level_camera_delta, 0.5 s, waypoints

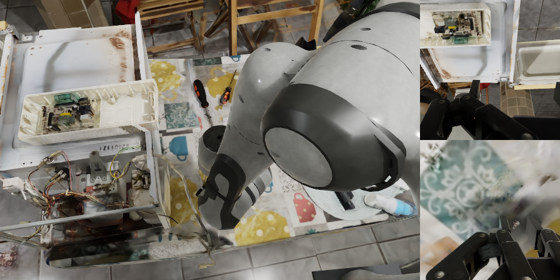R 41 887 280, 0 100 0, -60 0 -80, 28. L -416 322 251, -3 87 49, -100 2 -9, 89. Camera 904, 4 89 45, 100 -4 0

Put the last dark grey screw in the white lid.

R500501501500500500472 L500500500500500500501
